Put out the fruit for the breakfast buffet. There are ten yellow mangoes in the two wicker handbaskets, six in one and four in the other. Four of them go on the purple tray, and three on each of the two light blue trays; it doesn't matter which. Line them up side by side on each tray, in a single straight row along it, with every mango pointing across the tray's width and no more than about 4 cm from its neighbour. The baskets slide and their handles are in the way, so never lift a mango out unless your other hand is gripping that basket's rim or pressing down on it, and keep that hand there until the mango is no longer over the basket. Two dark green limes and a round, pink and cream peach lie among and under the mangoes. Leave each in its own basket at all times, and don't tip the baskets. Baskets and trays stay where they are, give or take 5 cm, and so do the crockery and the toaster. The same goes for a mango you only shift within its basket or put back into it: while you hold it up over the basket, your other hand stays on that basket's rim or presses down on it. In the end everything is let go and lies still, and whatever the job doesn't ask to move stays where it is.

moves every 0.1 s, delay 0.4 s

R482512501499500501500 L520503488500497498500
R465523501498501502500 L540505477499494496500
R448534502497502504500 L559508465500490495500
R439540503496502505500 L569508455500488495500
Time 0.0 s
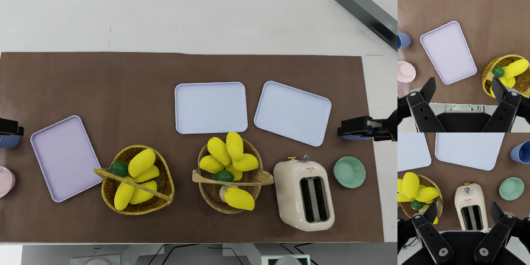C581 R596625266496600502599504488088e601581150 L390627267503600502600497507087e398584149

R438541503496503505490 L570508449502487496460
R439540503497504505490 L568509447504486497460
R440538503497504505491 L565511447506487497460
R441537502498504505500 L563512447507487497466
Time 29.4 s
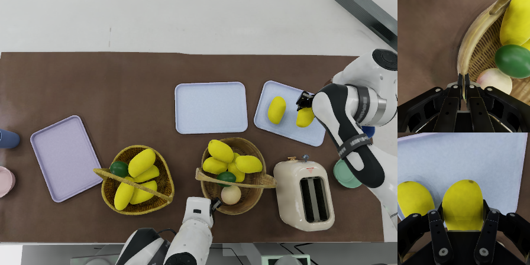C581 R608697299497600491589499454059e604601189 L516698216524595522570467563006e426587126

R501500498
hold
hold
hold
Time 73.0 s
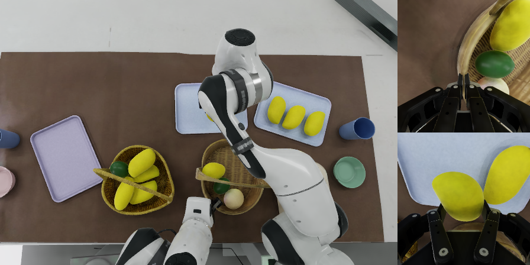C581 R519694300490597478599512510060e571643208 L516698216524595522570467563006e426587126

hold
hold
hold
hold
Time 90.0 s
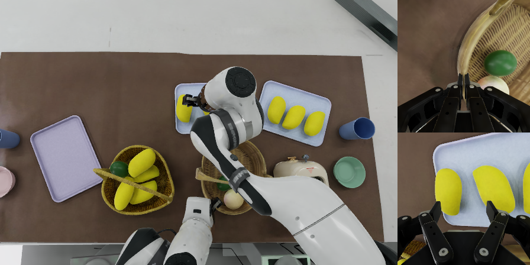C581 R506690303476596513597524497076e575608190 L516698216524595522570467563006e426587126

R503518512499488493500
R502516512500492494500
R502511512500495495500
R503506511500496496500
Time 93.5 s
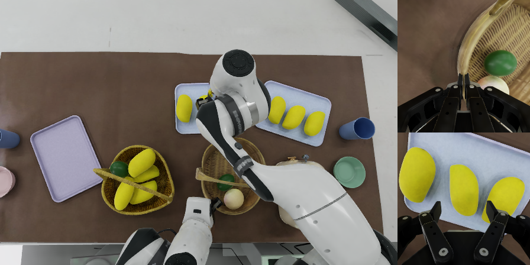C581 R517693305492600503594507534076e576614196 L516698216524595522570467563006e426587126

R498509502
R497524502
R496538503
R495540503
R495537504
R495527505
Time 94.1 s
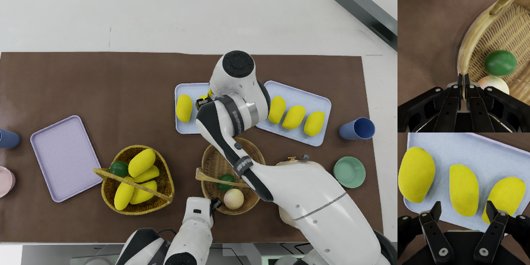C581 R517695305492600504594507534076e576615196 L516698216524595522570467563006e426587126

R496518506
R496511506
R496507505
R497506505
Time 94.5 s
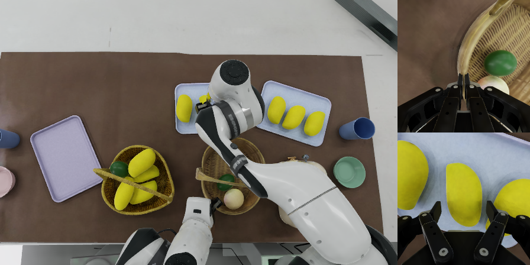C581 R517705304491600503594507534076e575616197 L516698216524595522570467563006e426587126

R497506505
R497506505500500501460
R497506505500500501460
R497506505500500501460
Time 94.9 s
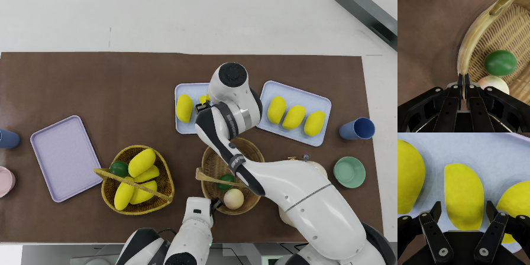C581 R517707304491600503594507534076e575617197 L516698216524595522570467563006e426587126

R497505505500500501460
R497505504500500501460
R497505504500500501460
R497505504500500500460
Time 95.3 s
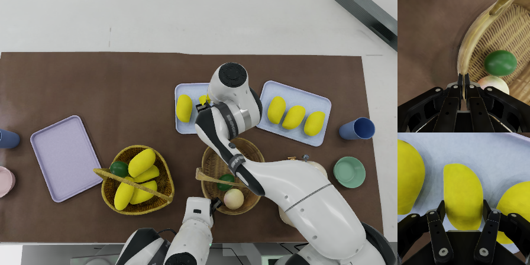C581 R517707305491600503594507534061e575617197 L516698216524595522570467563006e426587126

R497505504
R497505504
R497505503
R498505501
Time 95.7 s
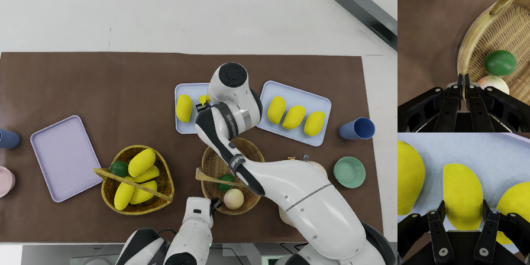C581 R517707305491600504594507534060e575617198 L516698216524595522570467563006e426587126

R497502500499508500490
R496499500499515500490
R494499500499521500490
R493499500499524500490
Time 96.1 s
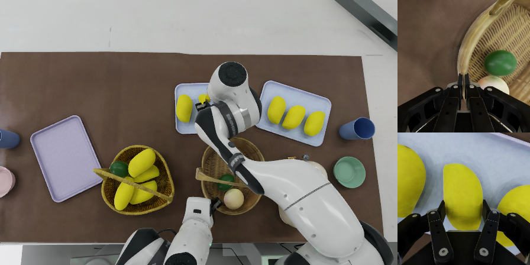C581 R516707306491599504594507534060e575618198 L516698216524595522570467563006e426587126

R493500500499522500490
R494501500499519500490
R495502500499514501490
R497503499499510501490
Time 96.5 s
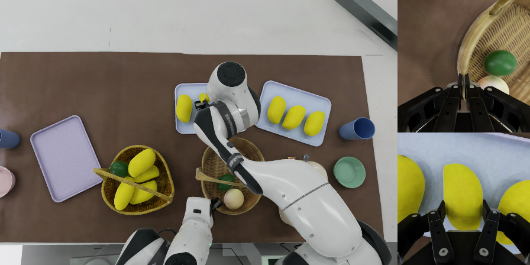C581 R515707306492600505598507521060e574619198 L516698216524595522570467563006e426587126

R498503499499506501490
R498503499499504501490
R498503499499503501490
R498503499499503501490
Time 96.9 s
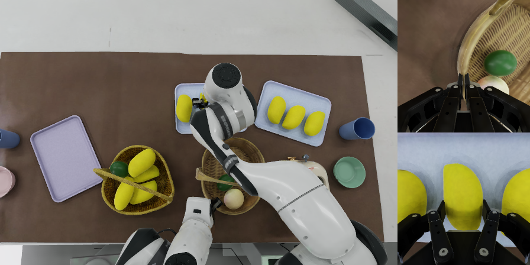C581 R514707307493600507600506504060e572619198 L516698216524595522570467563006e426587126

R498503499499503501490
R498503499
R498503499
R498503499
R498503499
R498503499
R498503499 L499500500500500500526
R498503499 L500500500500500500526
R498503499 L500500500500500500526
R498503499 L500500500500500500514
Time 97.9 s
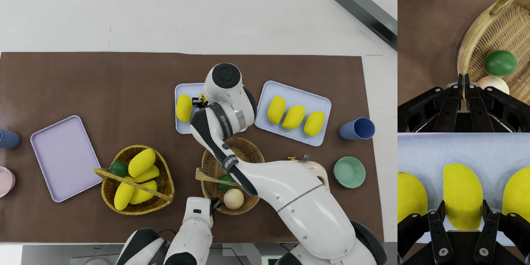C581 R514707307493600507600507502060e572619198 L516698216524595522570467563006e426587126

R498503499
R498503499
R498503499
R498503499
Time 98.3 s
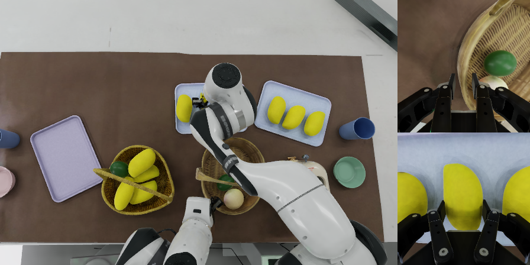C581 R514707307493600507600507502060e572619198 L516698216524595522570467563031e426587126

R498503499
R498503499
R498503499
R498503499
R498503499 L498491497
R498503499 L495483495
R498501499499502501514 L492470492
R498500499499502501511 L489459489
R499489498499502501511 L483445487501502501500
R499478498499502501508 L477434486502504500500
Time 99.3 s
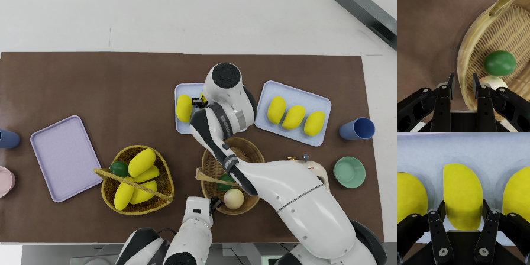C581 R514707307493600507600507502060e572619198 L516697216524595522570467564032e425587126

R499464496500503501500 L466429488503509499500
R499454492500504500500 L458430490503513499500
R498446481502507499465 L450435493503516498540
R497439471503509498465 L447441494501517497540
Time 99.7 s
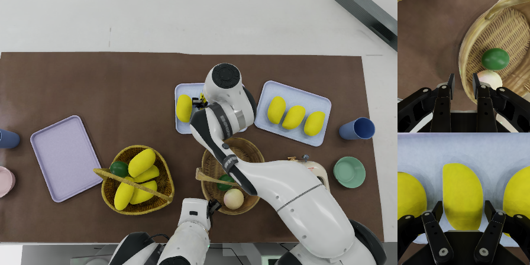C581 R514708307493600507600507502071e572619198 L513687215524595518570470564032e421587121

R495434457506513497466 L445448497501518496540
R496432445508516496480 L444454498501517495529
R497432437510518496495 L443461499502518496517
R498434433512518497500 L441466499502518496505
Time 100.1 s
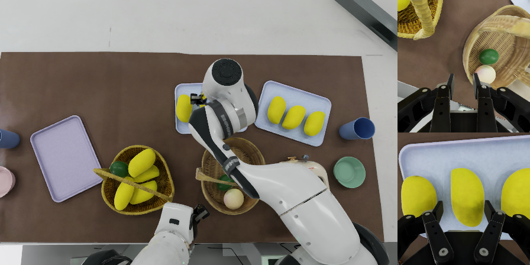C581 R512699308492599510600508499063e572616195 L500667215525595517578470555039e414588108

R499438431511519499500 L437478499505519499500
R501441431510519500500 L434488499507521501500
R500445432508519503500 L432508497510523505500
R498448433506518505500 L433524495512525506500
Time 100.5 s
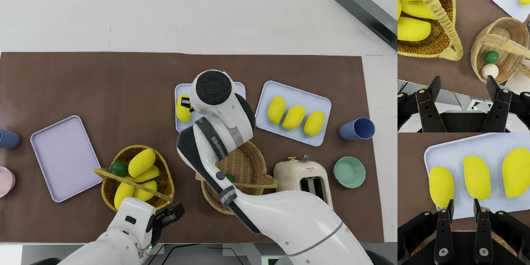C581 R505680298496598520599507485036e571605184 L482652218530595513585468541074e408589103

R496453431503517507500 L440541491514526508500
R495457429500517508500 L446552491515527508500
R494464424497516509500 L454561491516526508500
R493470420496516510500 L459566491516526508500
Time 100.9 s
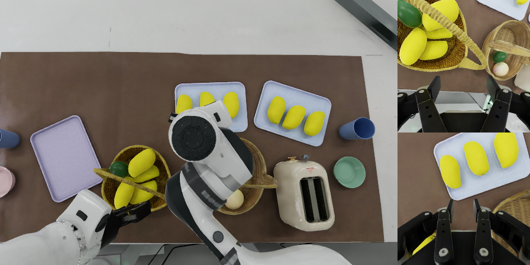C581 R498663280498596529594512468036e575593168 L462648222531594513592467521075e403590100

R492478415495515510500 L468566492515523507500
R494483412496514511500 L475564493514520506500
R495491411496514510500 L485549494510515504500
R496496411498514511500 L492534494507510503500
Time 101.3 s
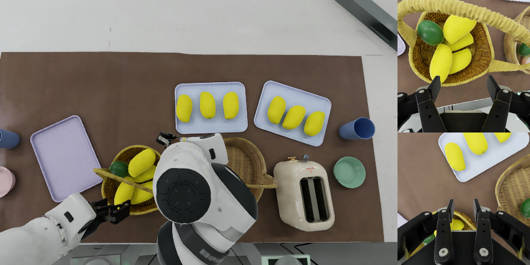C581 R491651263493595531586521454036e580586157 L446663223527595517596474494075e400592096

R495506414499516511500 L498519496505507501500
R495515417499517511500 L501511498504505500500
R496530426498519509500 L502507499503504500500
R497542436498520508500 L502506498502503499500
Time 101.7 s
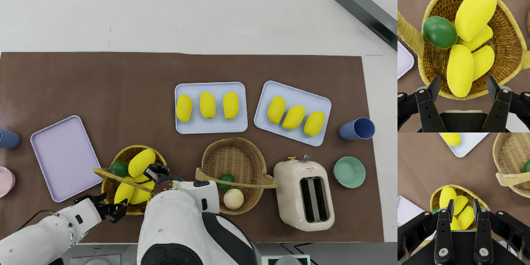C581 R483646241487595529577528442036e586583147 L438681223525594522595481475075e397593095

R498555453498521506500 L502505498502503499500
R498563468498522504500 L501505498502503499500
R499567484499520502500 L502504498502503499500
R497569495499518500500 L502504498e499501498
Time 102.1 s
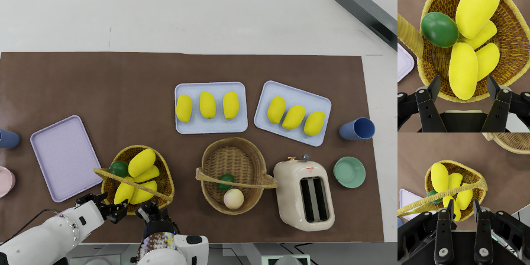C581 R476652218482594530562534430036e591581139 L438684223524594523594483472075e396593095

R498554502500512500500 L502503498e501501498
R500538506500508500500 L501502498
R503520506501504500500 L502500499
R507507505502503499500 L503499499
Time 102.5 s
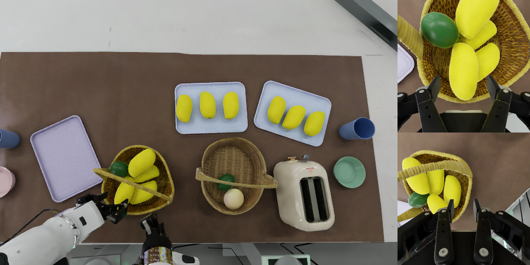C581 R472671207484594530545534417036e588581139 L438684223524594524594483470075e396593095

R508498503503502499500 L502498499
R507495501503502500500 L501498499
R507494501503502500500
R507494501503502500500
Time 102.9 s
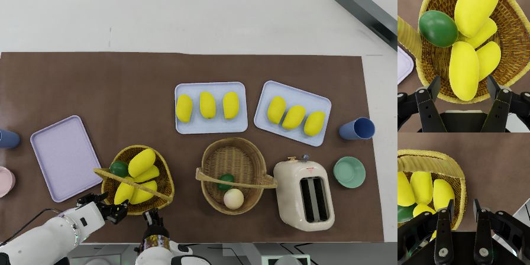C581 R470685208486595528539531413036e582583144 L437685222525594524593483469075e396593095

R508495501503501499500
R508495501503501499500
R508495500
R508495499
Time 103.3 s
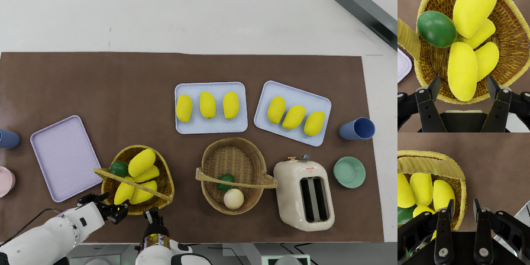C581 R470685208486595528538532413036e582583145 L438685222526594524593482469075e396593095

R508496499 L498499500
R508497498 L498500500
R507499498 L498501499
R505500498 L499501499
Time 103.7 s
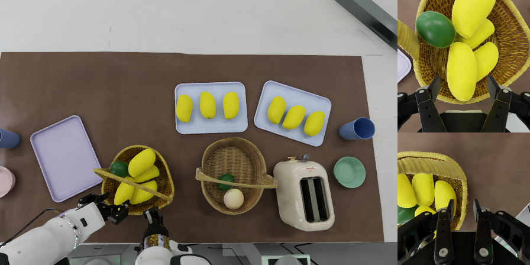C581 R470685209486594530537533413036e582583145 L438685222526593524593482468075e396593094

R502501499
hold
hold
hold
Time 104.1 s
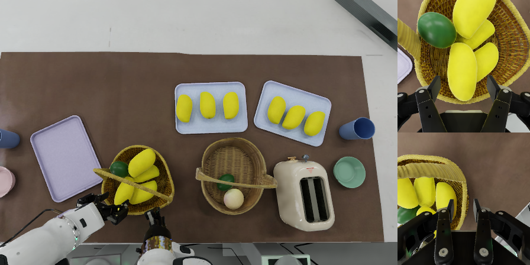C581 R472684209486594531537534414036e583583143 L438685222526593525593483469075e396593094

hold
R498500501
R498500501
R498500501
R498500501
R498500501
R498500501
R498500501
R498500501
R497508503
R496516506
R495526509
R493533511
R491533511
R491530511
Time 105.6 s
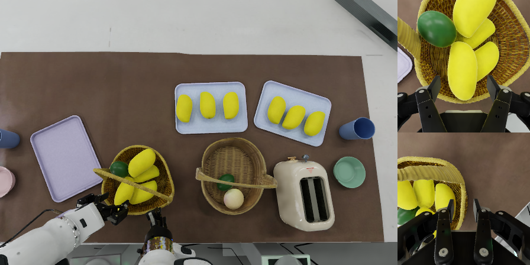C581 R473684209487594531537534414036e583583143 L438685222526594525593483469075e396593094

R492523509
R493516508
R493510506
R493506504
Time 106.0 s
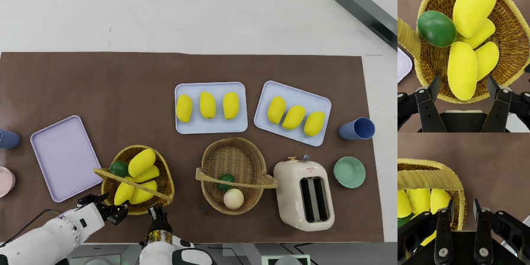C581 R472692211489594531538533413036e580584147 L438685222526594525593483469075e396593094

R493504504
R494504503
R494504503500500503490
R494504503500500503490
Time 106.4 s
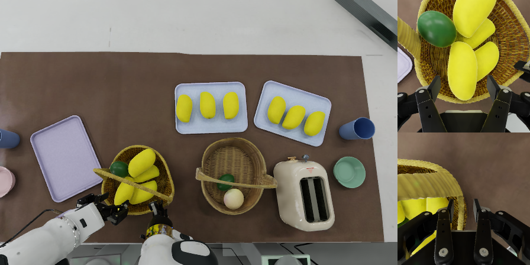C581 R472697212489595531538533413036e578585150 L438685222526594525593483469075e396593094

R494504503500500502490
R495504503
R496504502
R497503501
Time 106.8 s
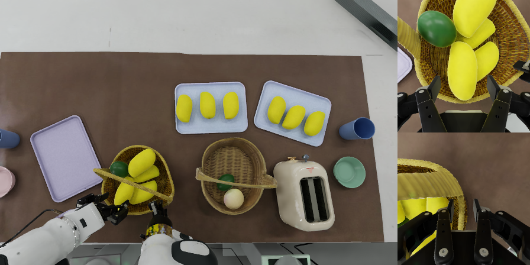C581 R472697213489594531538533413036e577585150 L438685222526594525593483469075e396593094

R498501501
hold
R499498499
R500498499
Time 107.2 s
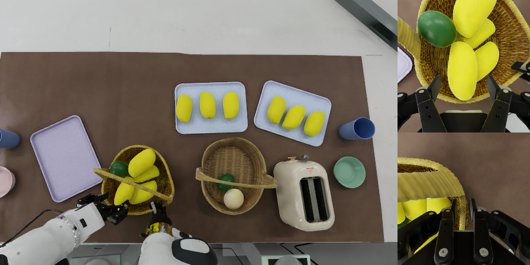C581 R471698213487594531537533413026e577586151 L438685222526594525593483469075e396593094

R500499498500500500474
R501500498500500500474
R501500498500500500475
R501500499500500500489
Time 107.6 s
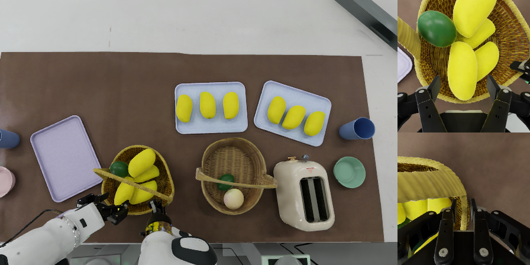C581 R470698214487594531537533413026e576586151 L438685222526594525593483469075e396593094

R501500499500500500489
R501500499500500500489
hold
hold
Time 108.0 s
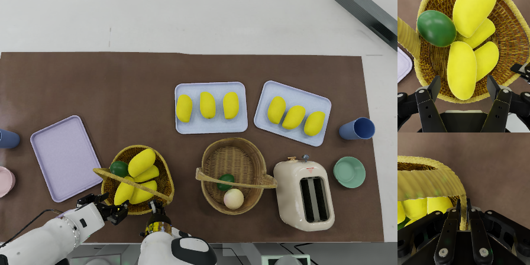C581 R470698214487594531537533413011e576586151 L438685222526594525593483469075e396593094

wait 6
L500503501
L501505502
L504520506
L508535510
L509541512
L509543511
L508535510
L506527509
L505520507
L505515506
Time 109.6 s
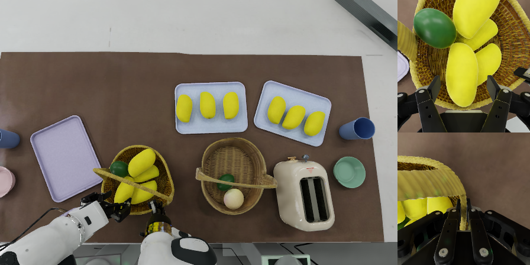C581 R470698213487594531537533413011e576586151 L439690223525593526594483470075e397592097

L504512505
L504511505e506494515
L504510505500502500460e506494515
L502510505500502501460
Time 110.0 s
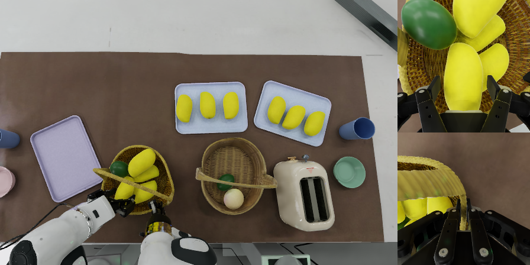C581 R470698213487594531537533413011e576586151 L440696225525594525594483471075e398588104

L500510506500502501460
L499510507500501501460
L499509506500501501460
L500507505500501500460
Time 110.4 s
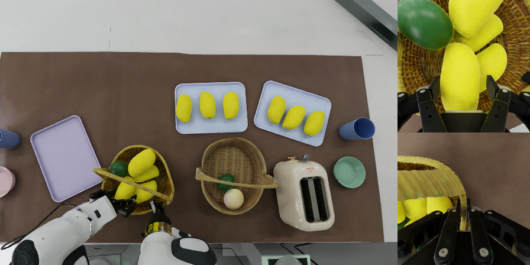C581 R470698213487594531537533413011e576586151 L441696224526594524594482471065e398588104

L501504504500501500460
L501500503
L501497501
L501497500
